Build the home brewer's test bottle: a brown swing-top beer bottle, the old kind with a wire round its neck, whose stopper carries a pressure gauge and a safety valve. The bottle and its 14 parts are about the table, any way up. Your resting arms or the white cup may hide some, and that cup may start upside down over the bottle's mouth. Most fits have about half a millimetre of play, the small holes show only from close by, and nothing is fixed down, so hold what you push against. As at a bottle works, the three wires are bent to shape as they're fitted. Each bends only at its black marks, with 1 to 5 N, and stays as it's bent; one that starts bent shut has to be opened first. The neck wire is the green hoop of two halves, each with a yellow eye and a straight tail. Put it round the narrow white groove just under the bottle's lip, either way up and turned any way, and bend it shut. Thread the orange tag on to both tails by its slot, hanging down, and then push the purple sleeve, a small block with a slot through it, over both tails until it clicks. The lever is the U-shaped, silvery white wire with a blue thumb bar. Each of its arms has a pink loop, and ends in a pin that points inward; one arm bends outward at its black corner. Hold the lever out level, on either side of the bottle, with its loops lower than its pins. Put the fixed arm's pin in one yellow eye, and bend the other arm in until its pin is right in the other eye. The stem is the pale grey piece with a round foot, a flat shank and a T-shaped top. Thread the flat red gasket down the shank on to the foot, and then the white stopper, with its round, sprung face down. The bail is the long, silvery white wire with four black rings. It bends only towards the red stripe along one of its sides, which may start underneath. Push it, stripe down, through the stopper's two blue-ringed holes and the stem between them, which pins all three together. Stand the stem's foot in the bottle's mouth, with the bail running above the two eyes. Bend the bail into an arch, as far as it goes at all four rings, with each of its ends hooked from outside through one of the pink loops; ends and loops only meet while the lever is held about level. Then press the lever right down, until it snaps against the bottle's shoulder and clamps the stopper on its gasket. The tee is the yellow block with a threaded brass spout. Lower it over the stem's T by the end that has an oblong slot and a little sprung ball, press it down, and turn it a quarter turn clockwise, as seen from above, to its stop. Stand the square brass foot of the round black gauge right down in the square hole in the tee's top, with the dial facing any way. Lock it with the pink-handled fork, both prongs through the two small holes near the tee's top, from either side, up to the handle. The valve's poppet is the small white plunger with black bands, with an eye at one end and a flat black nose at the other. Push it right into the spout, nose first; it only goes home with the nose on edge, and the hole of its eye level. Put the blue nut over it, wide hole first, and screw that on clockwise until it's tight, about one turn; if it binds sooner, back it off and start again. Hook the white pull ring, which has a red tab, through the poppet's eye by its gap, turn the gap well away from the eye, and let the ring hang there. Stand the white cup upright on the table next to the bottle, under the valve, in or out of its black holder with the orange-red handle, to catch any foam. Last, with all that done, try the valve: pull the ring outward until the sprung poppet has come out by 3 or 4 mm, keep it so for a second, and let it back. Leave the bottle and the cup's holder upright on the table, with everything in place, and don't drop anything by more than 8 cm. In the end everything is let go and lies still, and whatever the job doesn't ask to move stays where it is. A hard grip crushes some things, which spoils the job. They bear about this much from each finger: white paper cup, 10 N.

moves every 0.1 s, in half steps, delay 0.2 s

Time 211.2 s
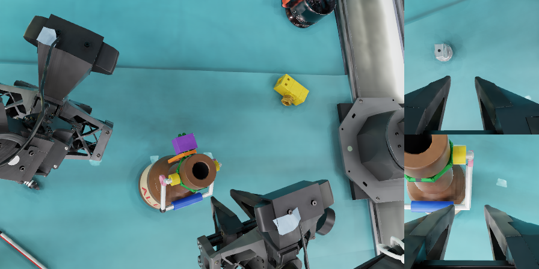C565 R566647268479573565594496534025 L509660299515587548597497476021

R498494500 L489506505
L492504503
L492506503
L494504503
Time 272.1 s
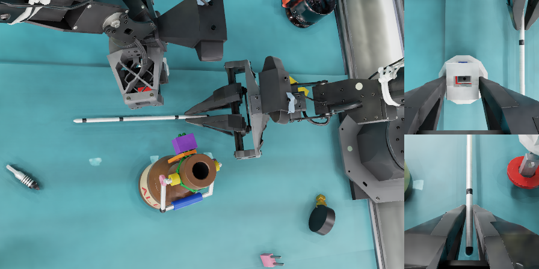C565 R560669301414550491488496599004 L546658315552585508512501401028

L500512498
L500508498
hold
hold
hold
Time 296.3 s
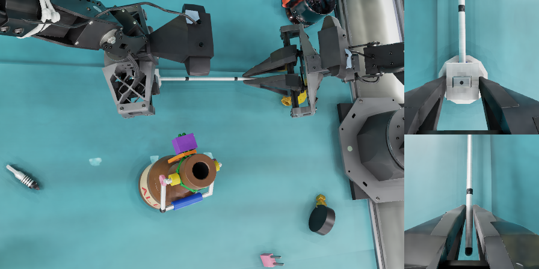C565 R586669320415553491487496599004 L546669314552585507511502401028

R494500499
R496500500
R494500499502500502496
R494500499
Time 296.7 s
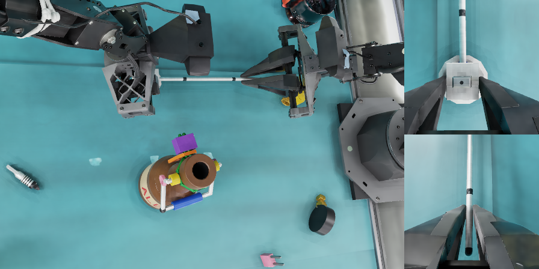C565 R585669320415553491487496599004 L546669314552585507511502401028

R494500499
R494498499
R494498501
R494498501
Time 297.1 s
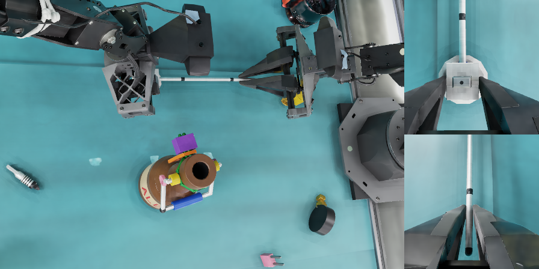C565 R584669320415552492488496599004 L546669314552585507511502401028

R492498501
R494498499
R492498499
R494498499
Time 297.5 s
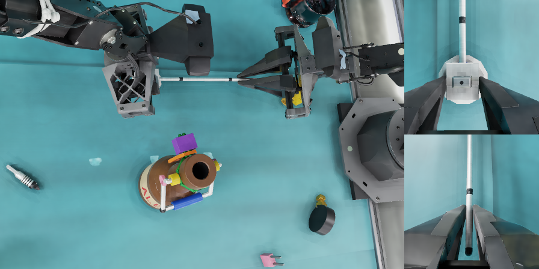C565 R583669319415552492488496599004 L546669314552585507511502401028

R494498499
R494498501
R492498499
R492498499
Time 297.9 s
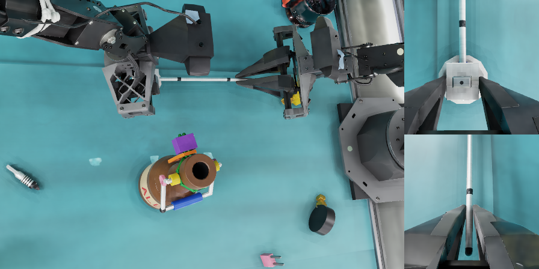C565 R582669319415552492488496599004 L546669314552585507511502401028

R492498499
R494498499
R494498499
R494498499
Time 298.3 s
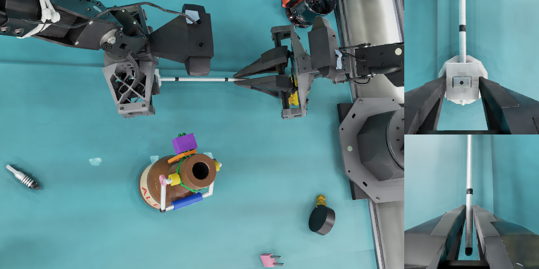C565 R581669319415552492488496599004 L546669314552585507511502401028

R494498499
R492498499
R492498499
R494498499
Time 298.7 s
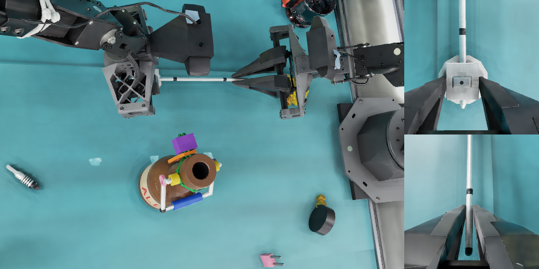C565 R581669319415552492488496599004 L546669314552585507511502401028

R494498499
hold
hold
hold
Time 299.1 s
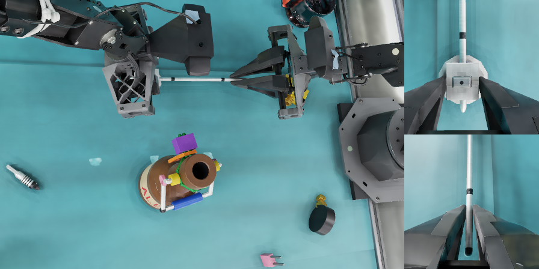C565 R580669319415552492488496599004 L546669314552585507511502401028

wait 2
R496498500
R494498499
R494498499
R494500499
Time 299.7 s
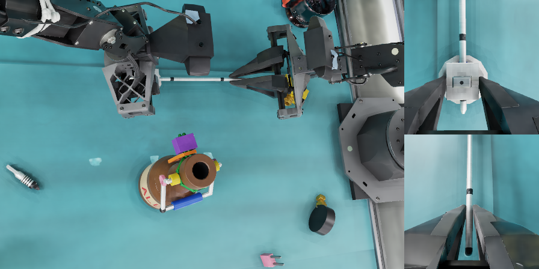C565 R579669319415552492488495599004 L546669314552585507511502401028

R494500499
R494500499
R494498499
R496498500
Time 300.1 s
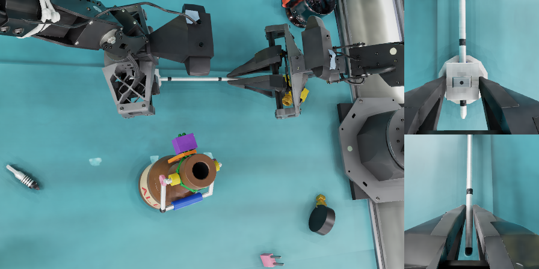C565 R578669319415552492487495599004 L546669314552585507511502401028

R496500498
R494500499
R494500499
R496500500
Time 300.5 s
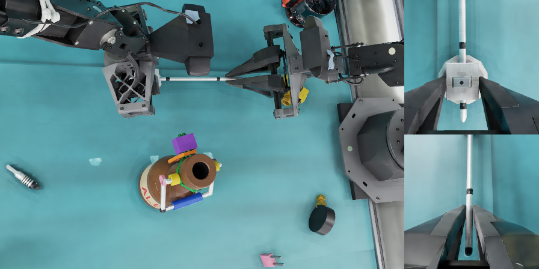C565 R578669319415552492487495599004 L546669314552585507511502401028

R496498500
R494500499
R496500500
R494500499
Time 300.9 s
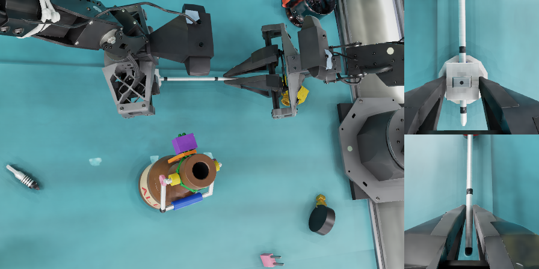C565 R577669319415552492487495599004 L546669314552585507511502401028

R496500500
R494500499
R496500500
R494500499
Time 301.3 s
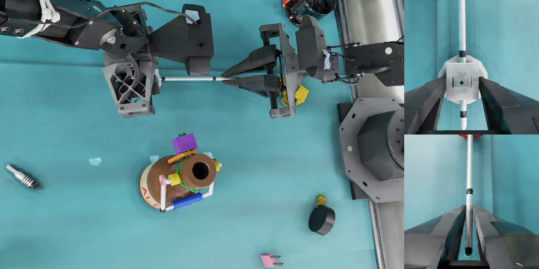C565 R576669319415552492487495599004 L546669314552585507511502401028

R496500500
R496500500
R494500499
R494498499
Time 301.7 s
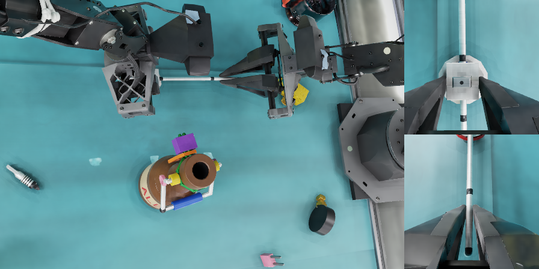C565 R575668319415552492487495599004 L546669314552585507511502401028

R496500500
R496500500498502498496
R496500498
R494498499
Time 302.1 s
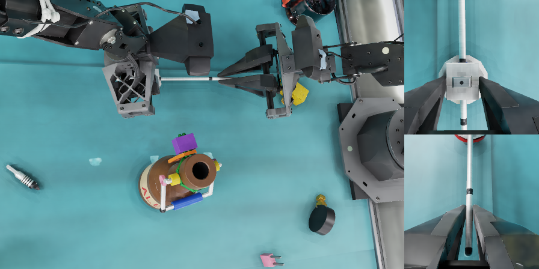C565 R574668318415552492487494599004 L546669314552585507511502401028

R494498499
R494498499
R496498500
R494498499
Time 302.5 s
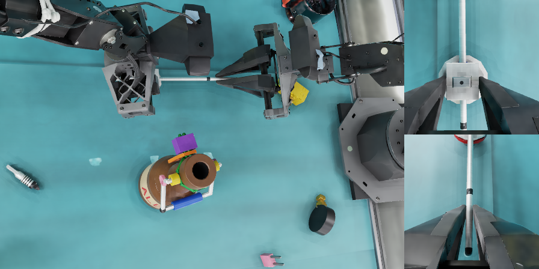C565 R573669318415553492487494599004 L546669314552585507511502401028

R494498499
R494498499
R494500499
R494500499
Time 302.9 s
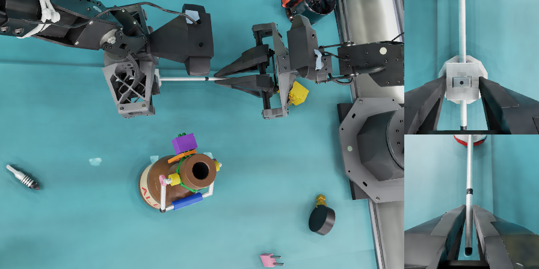C565 R572668318415553492487494599004 L546669314552585507511502401028

R494500501
R494498499
R494498499
hold
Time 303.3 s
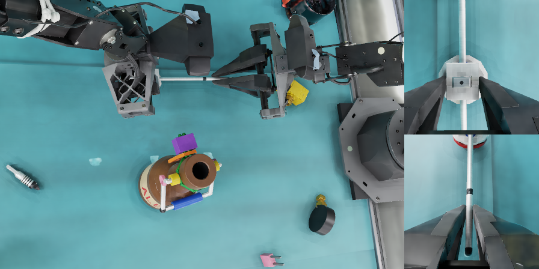C565 R571668318415553492487494599004 L546669314552585507511502401028

hold
hold
hold
hold
